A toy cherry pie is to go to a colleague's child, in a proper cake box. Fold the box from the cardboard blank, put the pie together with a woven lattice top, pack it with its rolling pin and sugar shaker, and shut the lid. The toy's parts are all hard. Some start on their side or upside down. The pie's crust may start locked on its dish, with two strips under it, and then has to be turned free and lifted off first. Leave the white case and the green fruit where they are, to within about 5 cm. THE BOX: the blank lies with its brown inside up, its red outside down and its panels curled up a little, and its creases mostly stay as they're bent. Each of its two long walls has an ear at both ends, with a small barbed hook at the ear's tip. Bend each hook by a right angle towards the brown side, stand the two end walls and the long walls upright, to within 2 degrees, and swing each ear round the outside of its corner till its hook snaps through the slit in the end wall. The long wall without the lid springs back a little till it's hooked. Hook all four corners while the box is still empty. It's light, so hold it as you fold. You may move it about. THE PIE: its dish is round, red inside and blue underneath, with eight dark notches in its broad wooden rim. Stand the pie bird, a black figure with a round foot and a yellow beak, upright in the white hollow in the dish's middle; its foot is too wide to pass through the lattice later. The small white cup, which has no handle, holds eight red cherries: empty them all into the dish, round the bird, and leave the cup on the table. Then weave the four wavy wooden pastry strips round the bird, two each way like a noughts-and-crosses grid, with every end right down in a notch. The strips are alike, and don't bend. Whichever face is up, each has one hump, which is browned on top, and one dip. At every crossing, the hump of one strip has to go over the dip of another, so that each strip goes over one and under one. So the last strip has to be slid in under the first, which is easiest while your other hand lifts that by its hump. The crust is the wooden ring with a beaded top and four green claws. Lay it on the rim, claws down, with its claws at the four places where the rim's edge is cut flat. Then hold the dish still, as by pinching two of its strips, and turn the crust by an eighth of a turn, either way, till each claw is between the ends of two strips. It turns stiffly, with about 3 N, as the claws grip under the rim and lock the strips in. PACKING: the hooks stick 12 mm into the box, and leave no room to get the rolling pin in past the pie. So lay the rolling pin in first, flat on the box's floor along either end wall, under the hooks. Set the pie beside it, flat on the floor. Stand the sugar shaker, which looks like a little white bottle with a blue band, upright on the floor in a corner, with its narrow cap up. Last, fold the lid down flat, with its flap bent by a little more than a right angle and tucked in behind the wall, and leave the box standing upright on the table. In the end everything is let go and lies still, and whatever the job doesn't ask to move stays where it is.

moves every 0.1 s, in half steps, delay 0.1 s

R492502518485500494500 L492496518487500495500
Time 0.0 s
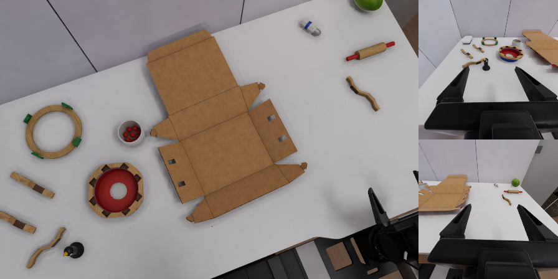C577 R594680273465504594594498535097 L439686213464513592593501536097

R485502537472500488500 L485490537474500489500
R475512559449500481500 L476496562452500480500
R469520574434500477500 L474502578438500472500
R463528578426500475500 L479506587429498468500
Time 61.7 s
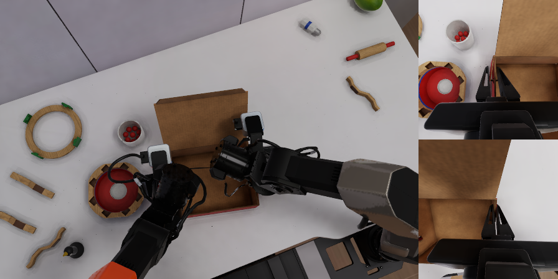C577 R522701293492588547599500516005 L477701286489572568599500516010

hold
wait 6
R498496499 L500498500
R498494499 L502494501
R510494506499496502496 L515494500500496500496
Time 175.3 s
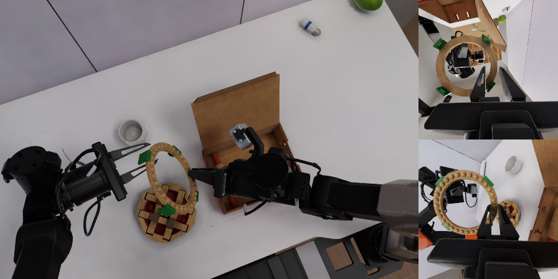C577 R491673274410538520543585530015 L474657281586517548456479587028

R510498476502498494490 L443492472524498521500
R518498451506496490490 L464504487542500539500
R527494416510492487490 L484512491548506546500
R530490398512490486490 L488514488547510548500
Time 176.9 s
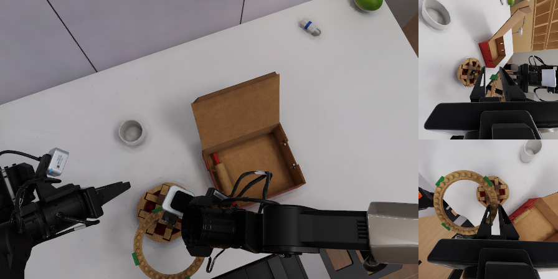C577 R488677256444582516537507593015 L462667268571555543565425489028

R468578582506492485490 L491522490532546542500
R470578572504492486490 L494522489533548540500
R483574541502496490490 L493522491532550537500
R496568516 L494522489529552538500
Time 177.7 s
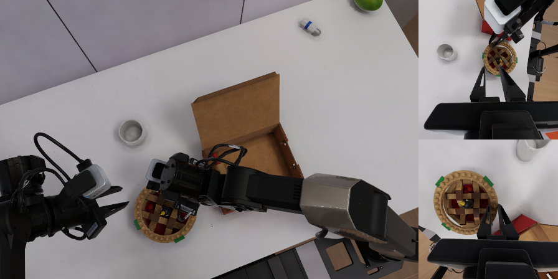C577 R482698272452586516531500595015 L460675262561575526549489414028

L493522491524564525500
L494524489522564524500
L493524491521566522500
L494522489520566519500
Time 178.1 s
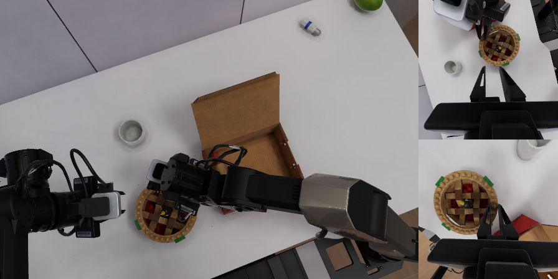C577 R482698272452586516531500595015 L459678260556582514504515401028

L494518493514548512500
L495514496508532508500
L496508498502516505500
L498504499
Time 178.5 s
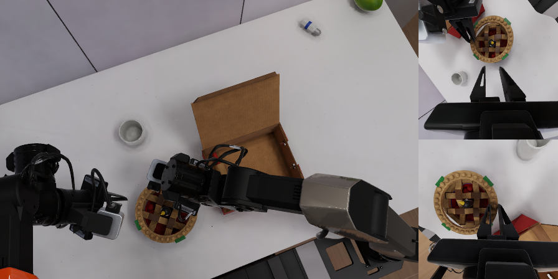C577 R482698272452586516531500595015 L458681258552585506472524407028

hold
hold
hold
hold
hold
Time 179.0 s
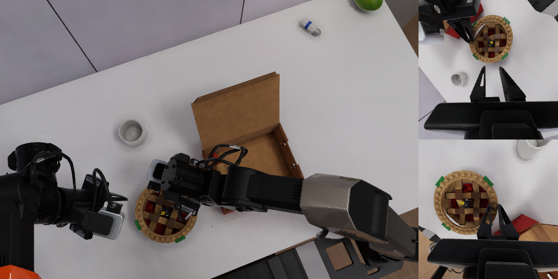C577 R482698272452586516531500595015 L458681258552585505471523407028

hold
R495504496497500501490
R492506494
R492516494 L505512498496498500500
R494522493498500499490 L510522496489498500500
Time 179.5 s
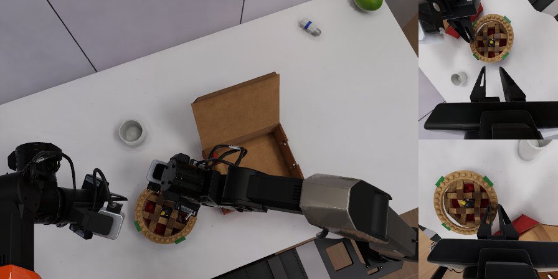C577 R482698271451586515531500595015 L458681258552586504471522407028

R500528496 L520538489480500500500
R500526500 L527550487476500501500
R500522500 L530556486474500500500
R500516500 L528552486474500500500
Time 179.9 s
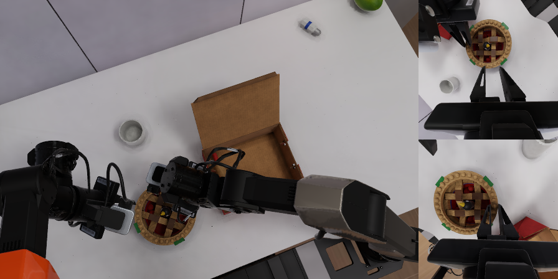C577 R481702270451586515530501595015 L462688256551586494471511405028

R500510500 L520538489480500500500
R499506502 L514526493487500501500
R499504502 L506514496493500501500
R499504502 L503506499
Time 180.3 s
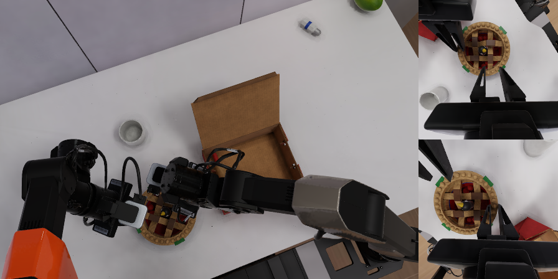C577 R481703270451586515530501595015 L465694254551585485471500404028

R500504500
R500504500
hold
hold
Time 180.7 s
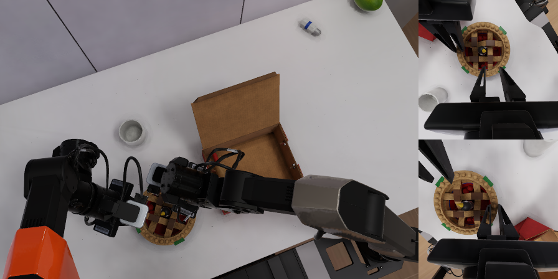C577 R481703270451586515530501595015 L465695254551585484471499404028

R500504500
hold
hold
hold
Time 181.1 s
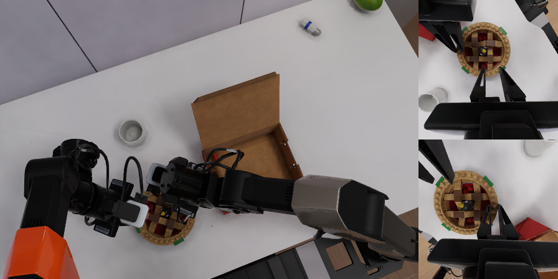C577 R481703270451586515530501595015 L465695254550585484471499404028

R500504500 L506512500501500498500
R500506500 L514524502
R502506501 L519530497501500498500
R502506501 L522530494
R503506499 L521526491
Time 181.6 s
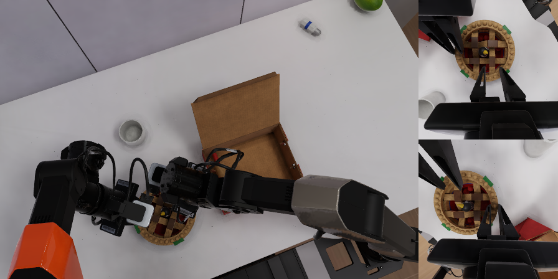C577 R481703270451586515530501595015 L468700254550585484471499404028

R503506499 L518522492
R503506499 L513512495
R502504501 L510508498
R502504501 L507504499501502498472
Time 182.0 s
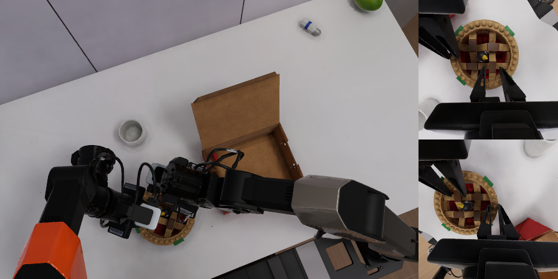C577 R481703270451586515530501595015 L470703253550585485472500404028

R501504498 L507502499501502498472
L505502498501502498486
L503502497501500498488
L503502499499500497488
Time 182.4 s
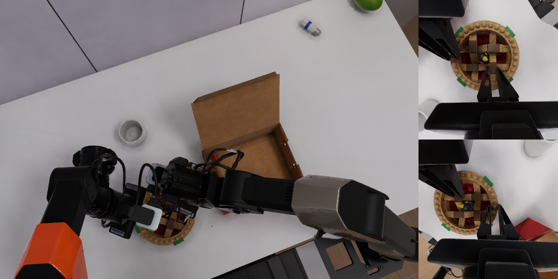C577 R481703270451586515530501595015 L470704253550585485471500404013

L503502499499500497488
hold
hold
hold
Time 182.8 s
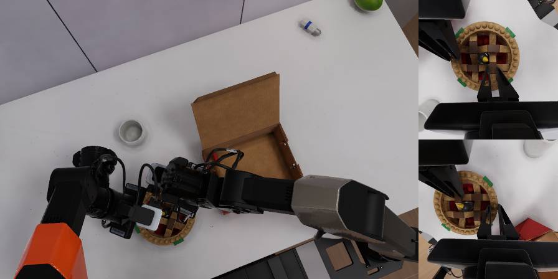C577 R481703270450586515530501595015 L471704253551585485471501404013

hold
R502504501 L498504499
R502506501 L496506498499500497490
R503504499501502498490 L496508498497500497490
R504504500503504499490 L496510498497498497490
R512504498503516497490 L499508497496492498490
R520504498506526496490 L499506497497486501490
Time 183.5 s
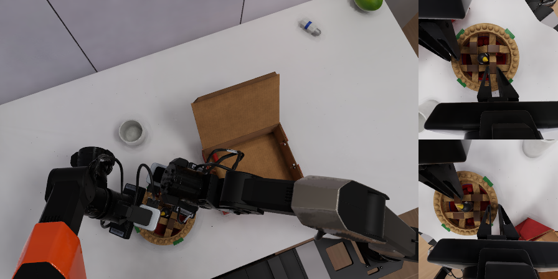C577 R481703271451585517534501594015 L471704253554583486472502404013

R523504492504528495490 L500506496499484502490
R524504490502530496490 L500506496499482502490
R522504488500532496490 L500506496497482501490
R520506484497530497490 L500504494497482501490
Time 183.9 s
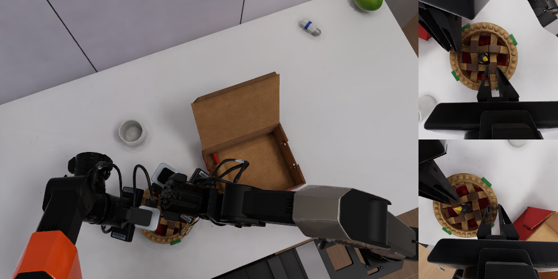C577 R484703270456585529553498585015 L471704253556583492482502402013

R518504484496530498490 L500504494498484504490
R518502484496530500490 L501504492497484507490
R519502480494528498490 L502502490497484507490
R517502479494528498490 L499502491498486506490
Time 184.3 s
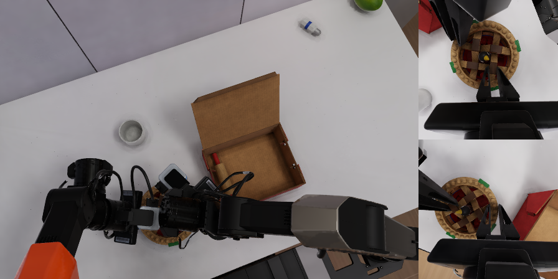C577 R487703269463585538571500570016 L472704253556583497493501400014

R511502483496518498490 L498502495500490504490
R507502483496510498490 L497502497500492504490
R505502487 L497502497498496504490
R502502490 L496502498
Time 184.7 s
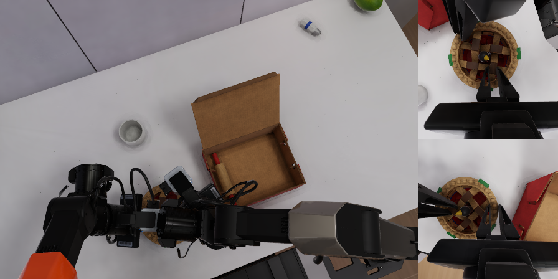C577 R488703267468585541579500561016 L473704252555583500499501400014

R502502490 L494502498
R502502490 L496502500
R502502490 L496502500
R503502493 L496502500
R501502492 L496502500
R501502492 L496502500
R503502493 L496502500
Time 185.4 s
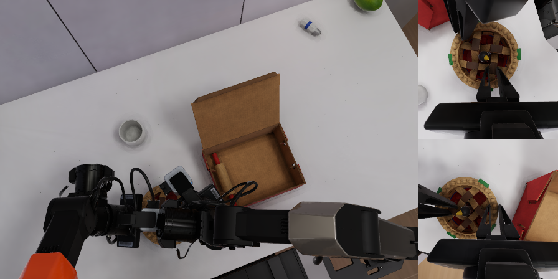C577 R488703267468585541580501560016 L473704252555583500499501400014

R502502494 L496502500
R502500494
R502502494
R502502494
R502500494
R502502494
R502502494
R502500494
R504502491498504499490 L498502499501496503490
R505502489498510499490 L499502497501494503490
R507502488500516500490 L499500497502490501490
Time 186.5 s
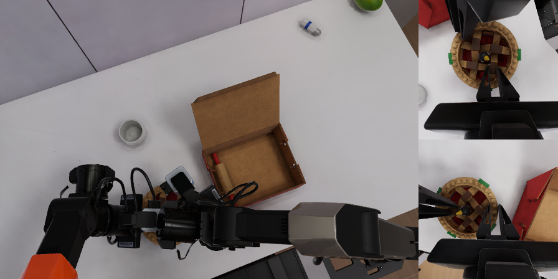C577 R489703266469586541581501558016 L473704251554584500501500400014

R507502488501520498490 L499502497500488500490
R506502490501516498490 L498502499500490500490
R502502494501508498490 L497500501502494501490
hold
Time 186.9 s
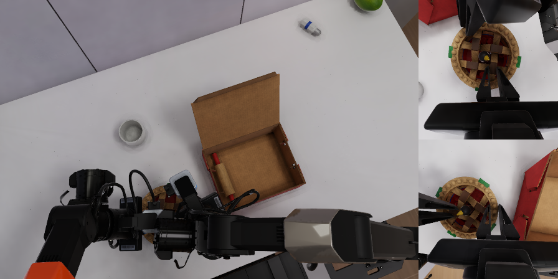C577 R490703264474586544588502548016 L473704251554584503506500400014

hold
L497502503
L497502503
L497502503
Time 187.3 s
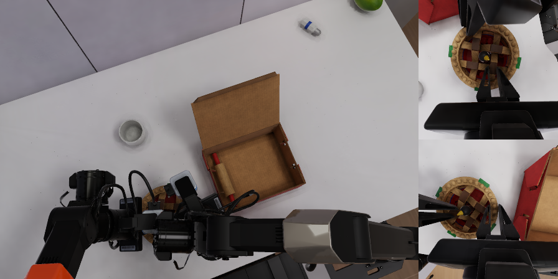C577 R490703264475586544588502547016 L473704251554584504507500400014

L497502503
L497502503
L497502503
hold
L497502503
L497502503
L497502503
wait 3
R500500500503500499514
R501500498503500499509
R500498500500500500505
R495494496 L497502503
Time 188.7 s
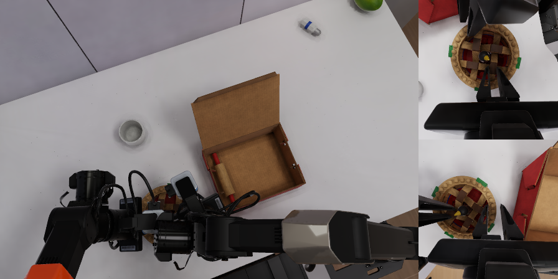C577 R491703264476586546589500546025 L473704251554584504507500400014

R501474487
R506452476 L497502503
R533434473
R552422480499498508500 L497502503
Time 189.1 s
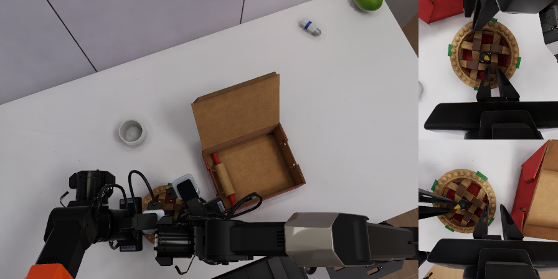C577 R493702260479588543588498547024 L473704251554584504507500400014

R582414511497502512500 L497502503
R597412528498504516500
R603414534499506519500
R602414536498506521500
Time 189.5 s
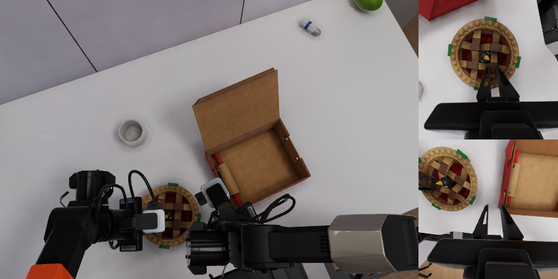C577 R511695258481590538588499548024 L473704251554584504508500400014

R592424549496504520500
R585434566494504519500
R576448588495506522509
R570456603496508524509
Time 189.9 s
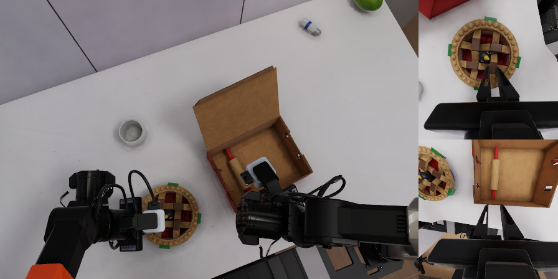C577 R529689266478593530587505549026 L473704251554584504508500400014

R566462612502508527510 L497492501
R565464614506506526506 L497482503
R569468615514506528505 L498478504
R570468618521506528500 L502474505
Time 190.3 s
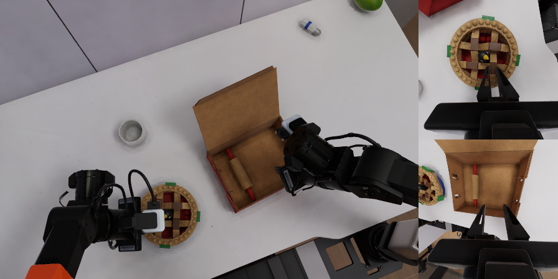C577 R542687284467591524585517550037 L472704251552585503508499400013

R571470614524506525500 L507476505504500495490
R572470617528506521500 L507480505504500495490
R574474618528506516505 L507482505506502496490
R574478618526506515505 L507484505506502496490
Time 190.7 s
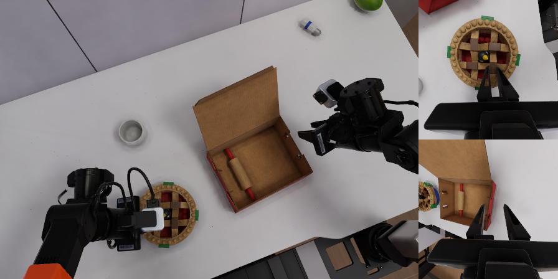C577 R554686303454583531581525554040 L472703251551586503509498400013

R576480619528506512505 L507484503507502494490
R579484618528506510500 L507484503505502493490
R579484618532504507500 L507486503504500495490
R580484620535506504500 L503492503
